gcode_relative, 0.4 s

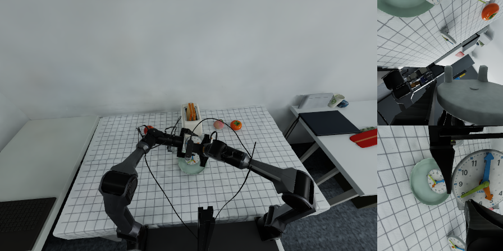R 300 -14 237, 56 18 -81, 83 -23 51, 0. L 338 13 231, 5 -88 -47, 83 -23 52, 92. Camera -112 53 874, 67 -2 -74, -6 -100 -2

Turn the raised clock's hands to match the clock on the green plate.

T1 G91 G1 X11.8 Y-30.6 Z6.0 A11.5 B-4.4 C6.8 S0.0
T2 G91 G1 X0.0 Y0.0 Z0.0 A0.0 B0.0 C0.0 S78.0
